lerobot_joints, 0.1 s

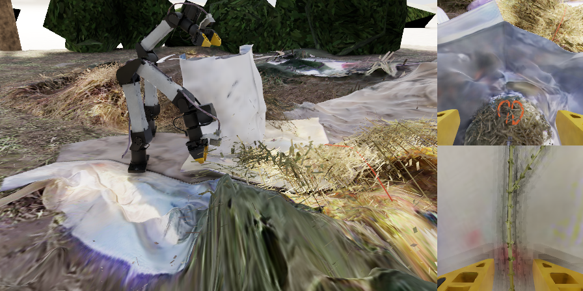R joints -20 80 44 -38 0 -4, 261 -346 65, 27 -9 -96, -28 -96 1, 29. L joints -23 89 128 -68 14 7, 328 77 483, 70 -55 -46, -61 -79 1, 75. Camera 210 -1986 628, 7 95 -29, 100 -7 1
{"right_j1.pos": -19.6, "right_j2.pos": 79.9, "right_j3.pos": 44.4, "right_j4.pos": -38.3, "right_j5.pos": -0.3, "right_j6.pos": -3.6, "right_grip.pos": 30, "left_j1.pos": -22.9, "left_j2.pos": 88.5, "left_j3.pos": 128.5, "left_j4.pos": -68.0, "left_j5.pos": 13.6, "left_j6.pos": 6.7, "left_grip.pos": 80}

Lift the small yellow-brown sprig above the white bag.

{"right_j1.pos": -19.7, "right_j2.pos": 81.0, "right_j3.pos": 43.9, "right_j4.pos": -37.5, "right_j5.pos": -0.9, "right_j6.pos": -4.4, "right_grip.pos": 30, "left_j1.pos": -22.9, "left_j2.pos": 88.5, "left_j3.pos": 128.6, "left_j4.pos": -68.0, "left_j5.pos": 13.6, "left_j6.pos": 6.7, "left_grip.pos": 80}
